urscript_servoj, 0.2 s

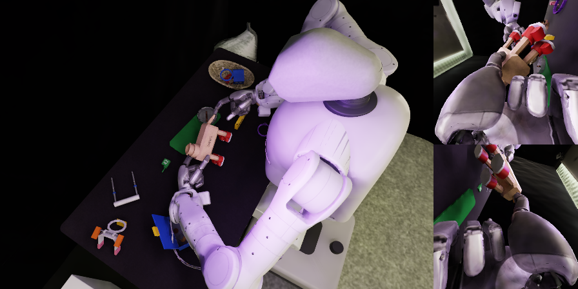R joints 100 -48 -44 120 -7 -47 12, 377 -28 172, 13 94 -32, -79 29 53, 82, tips -61 -47 201, -60 -147 201, -25 -77 96, -5 -81 91, 14 -87 80. L joints 30 -61 30 87 -36 25 20, 359 152 134, -18 -97 15, 72 -23 -65, 54, tips -48 64 200, -49 131 199, -22 72 103, -2 75 100, 16 82 87. Camera 62 534 1045, 27 -43 -86, -85 -53 0
servoj([1.7389, -0.8361, -0.7716, 2.0993, -0.1304, -0.8124, 0.2140]) # right
rq_move(32) # right
set_thumb([-0.061, -0.047, 0.201]) # right
set_index([-0.060, -0.147, 0.201]) # right
set_middle([-0.025, -0.077, 0.096]) # right
set_ring([-0.005, -0.081, 0.091]) # right
set_little([0.014, -0.087, 0.080]) # right
servoj([0.5239, -1.0619, 0.5233, 1.5229, -0.6284, 0.4364, 0.3432]) # left
rq_move(108) # left
set_thumb([-0.048, 0.064, 0.200]) # left
set_index([-0.049, 0.131, 0.199]) # left
set_middle([-0.022, 0.072, 0.103]) # left
set_ring([-0.002, 0.075, 0.100]) # left
set_little([0.016, 0.082, 0.087]) # left

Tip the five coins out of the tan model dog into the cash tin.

servoj([1.6612, -0.7973, -0.7106, 2.0820, -0.1002, -0.8169, 0.2807]) # right
rq_move(25) # right
set_thumb([-0.061, -0.048, 0.201]) # right
set_index([-0.059, -0.146, 0.201]) # right
set_middle([-0.026, -0.077, 0.096]) # right
servoj([0.5725, -1.0063, 0.5188, 1.4842, -0.7696, 0.4164, 0.3734]) # left
rq_move(148) # left
set_index([-0.048, 0.130, 0.199]) # left
